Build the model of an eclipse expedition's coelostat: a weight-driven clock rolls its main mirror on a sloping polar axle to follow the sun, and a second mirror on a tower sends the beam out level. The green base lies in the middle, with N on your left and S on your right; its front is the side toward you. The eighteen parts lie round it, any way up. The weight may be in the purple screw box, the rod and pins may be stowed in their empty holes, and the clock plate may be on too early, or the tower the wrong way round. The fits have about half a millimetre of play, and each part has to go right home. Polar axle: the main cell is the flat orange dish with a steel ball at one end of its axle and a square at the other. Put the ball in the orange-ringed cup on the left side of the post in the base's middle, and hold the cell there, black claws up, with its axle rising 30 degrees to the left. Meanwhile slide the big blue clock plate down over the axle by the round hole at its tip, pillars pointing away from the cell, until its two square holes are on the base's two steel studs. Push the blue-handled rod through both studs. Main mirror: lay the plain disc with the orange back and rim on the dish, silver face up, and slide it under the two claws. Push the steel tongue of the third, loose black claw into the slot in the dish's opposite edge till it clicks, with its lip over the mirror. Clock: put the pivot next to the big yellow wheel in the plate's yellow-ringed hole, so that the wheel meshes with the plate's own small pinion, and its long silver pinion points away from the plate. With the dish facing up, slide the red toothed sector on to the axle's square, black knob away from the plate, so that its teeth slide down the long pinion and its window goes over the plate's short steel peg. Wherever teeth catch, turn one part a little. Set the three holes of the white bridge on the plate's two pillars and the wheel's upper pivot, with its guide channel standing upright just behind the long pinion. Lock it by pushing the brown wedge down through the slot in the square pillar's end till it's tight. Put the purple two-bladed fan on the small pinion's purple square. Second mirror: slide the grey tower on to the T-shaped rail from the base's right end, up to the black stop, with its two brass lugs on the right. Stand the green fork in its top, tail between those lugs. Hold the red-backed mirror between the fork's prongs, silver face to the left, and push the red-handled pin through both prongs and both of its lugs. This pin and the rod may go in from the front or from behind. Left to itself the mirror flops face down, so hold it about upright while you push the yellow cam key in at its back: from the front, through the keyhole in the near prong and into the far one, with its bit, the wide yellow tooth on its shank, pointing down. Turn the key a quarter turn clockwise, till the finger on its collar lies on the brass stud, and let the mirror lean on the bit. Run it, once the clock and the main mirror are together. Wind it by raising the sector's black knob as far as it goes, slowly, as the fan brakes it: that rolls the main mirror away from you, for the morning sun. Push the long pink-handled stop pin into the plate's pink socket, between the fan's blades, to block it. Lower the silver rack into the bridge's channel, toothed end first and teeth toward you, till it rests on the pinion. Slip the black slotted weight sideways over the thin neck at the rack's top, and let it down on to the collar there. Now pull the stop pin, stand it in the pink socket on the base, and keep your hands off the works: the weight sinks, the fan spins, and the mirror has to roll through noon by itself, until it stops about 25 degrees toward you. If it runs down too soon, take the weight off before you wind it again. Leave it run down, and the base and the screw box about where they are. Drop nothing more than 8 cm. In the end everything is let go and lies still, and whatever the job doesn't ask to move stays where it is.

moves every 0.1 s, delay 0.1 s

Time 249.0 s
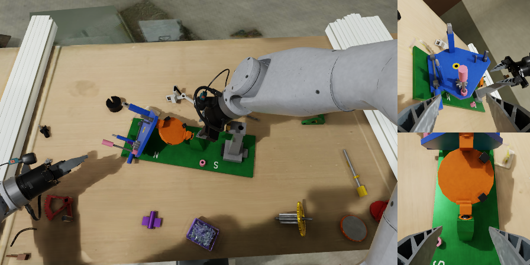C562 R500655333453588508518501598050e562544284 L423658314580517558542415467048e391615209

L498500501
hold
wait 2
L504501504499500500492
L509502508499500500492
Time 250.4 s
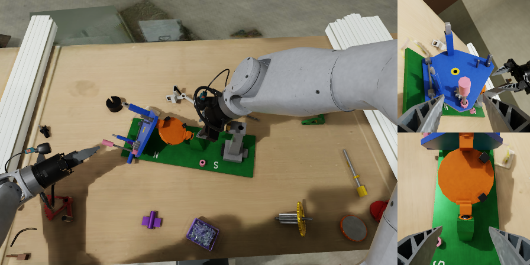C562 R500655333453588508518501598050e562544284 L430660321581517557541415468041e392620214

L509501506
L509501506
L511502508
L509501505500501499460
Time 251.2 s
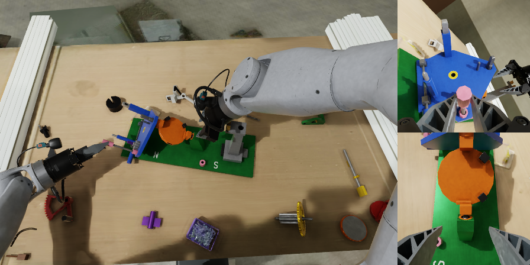C562 R500655333453588508518501598050e562544284 L436660325581517556540414468014e393623217

L500500500500500500487
L495498501
L490495502
L491495502
L490495502
L488494502
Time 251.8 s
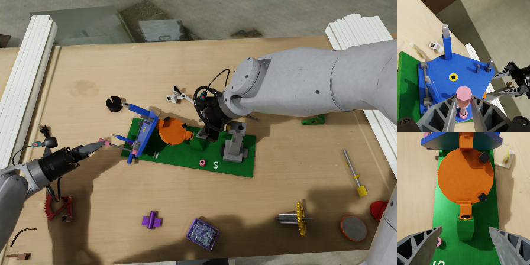C562 R500655333453588508518501598050e562544284 L433659325581516556540414467014e393622217

L490495502
L491495503
L490494503
L490494502
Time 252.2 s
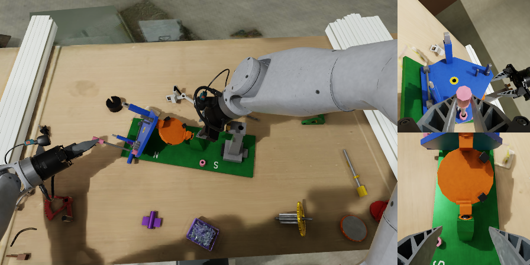C562 R500655333453588508518501598050e562544284 L429657326581516556540414467014e392620218

L495478501e491480499
L498460501e488469494
L500471500
L501492498
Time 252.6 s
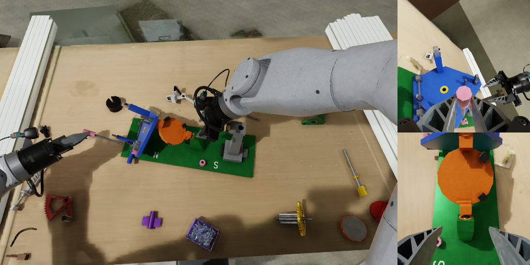C562 R500655333453588508518501598050e562544284 L427647327581516557540414467014e389614218

L501502498
hold
hold
hold
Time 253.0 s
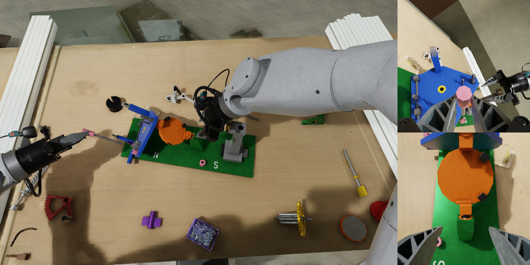C562 R500655333453588508518501598050e563543283 L427646326581517556540414467014e388613218

R500480500
R500460500
R498447503
R499446503
R499466503
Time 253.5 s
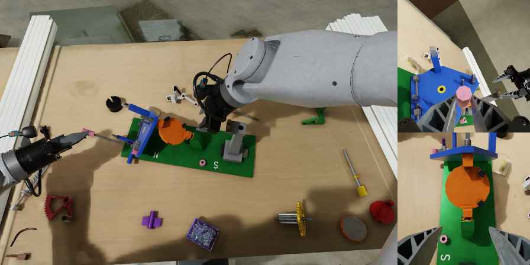C562 R500641333453588507518502598050e564538278 L427646326581517556540414467014e388613218

R499486503
hold
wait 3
R505498503501502499500e501498498
R521496509502506498500e506495493
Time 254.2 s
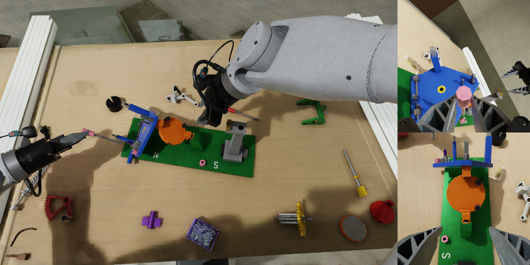C562 R500635333453588508518501598050e565535274 L427646326581517556540414468014e388613218

R543493517504511497500e513491485
R565489522505516497500e520488478
R581485522506520497500e525487470
R592482517507524497500e529487464
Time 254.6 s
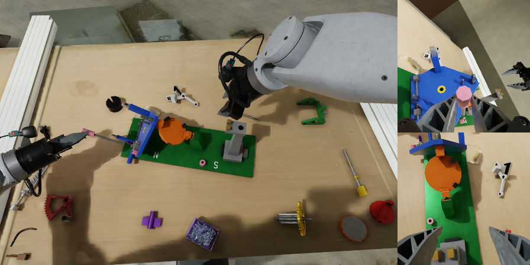C562 R519632340459589520535494594050e570531267 L427646326581517556540414468014e388613218

R598482508507526499500e532489458
R597485497506527502500e533493455
R592491487504527504500e534498455
R581498478503526506500e533502455
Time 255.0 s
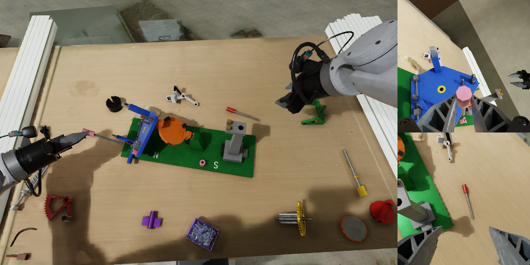C562 R557627342472587540566487574050e582528252 L427646326581517556540414468014e388613218

R568504473502524507500e531506457
R553509470501521508500e528510461
R539512471500518509500e524511466
R526514475500514509500e519512473
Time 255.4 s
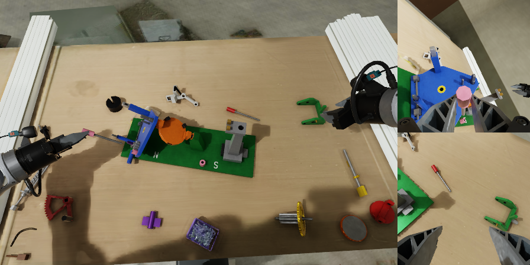C562 R583630331479584550587492549050e593530236 L427646326581517556540414468014e388613218

R516512481500510507500e514510480
R507507489500506504500e509507488
R502502496e504503495
hold
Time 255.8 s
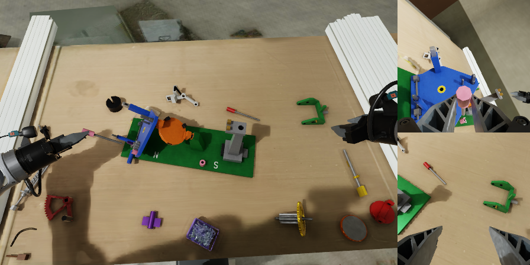C562 R589633325479582553592499538050e598533229 L427646326581517556540414468014e388613218

hold
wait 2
L499498500501500502490e499497500
L498492501502502508490e496488501
L498484502505505515490e492476504
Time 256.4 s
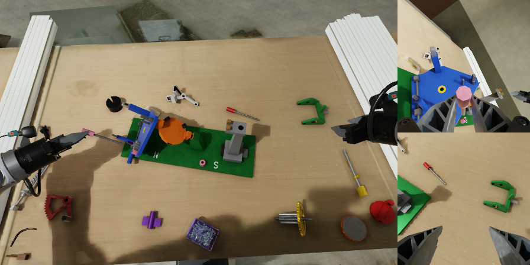C562 R589633324479582553593500538050e599533229 L427646326581518556542416467014e388611218

L502476504508509522490e490465508
L512472505510513527490e490456513
L526469507513518530490e493451520
L543472506514523530490e497449528
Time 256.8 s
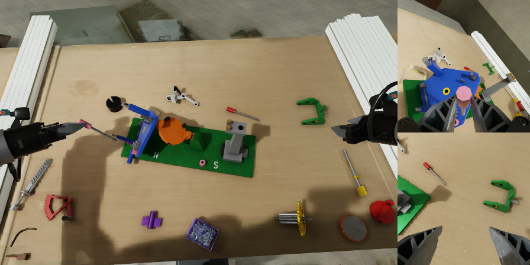C562 R589633324479582553593500538050e599533229 L429636328579538548560438450014e385597222

L559476504514527529490e502451536
L574484499514531527490e507457543
L584490492515533523490e512464547
L588496483514534517490e515473547
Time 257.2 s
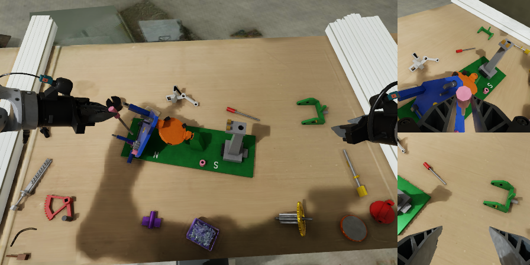C562 R589633324479582553593500538050e599533229 L454627329574561529552476418014e386579236

L584500476512532512490e517481545
L572502474510528508490e517488539
L555502475507522505490e514493530
L533502483504513503490e509497518
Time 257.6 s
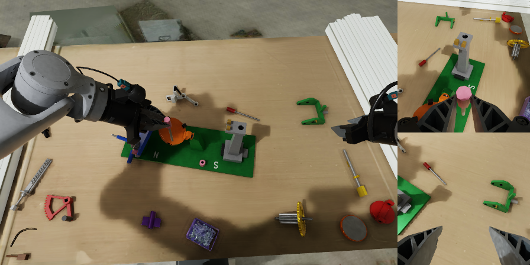C562 R589633324479582553593500538050e599533229 L484626320572569510516497401014e392572252

L514501493502505501490e504499508
L503501499
hold
hold
